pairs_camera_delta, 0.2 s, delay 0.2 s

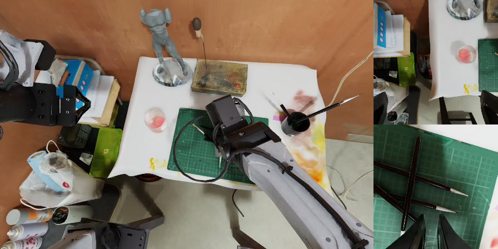R 136 46 582, 19 2 98, 98 -11 -19, 16. L -248 -46 401, 13 -13 98, 99 11 -12, 98. Camera 638, -8 -36 -93

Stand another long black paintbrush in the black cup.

R: position x=-18 y=-3 z=+9 rotation rx=+3.3 ry=-2.7 rz=+9.0 grip=+1 | L: position x=+0 y=+0 z=+0
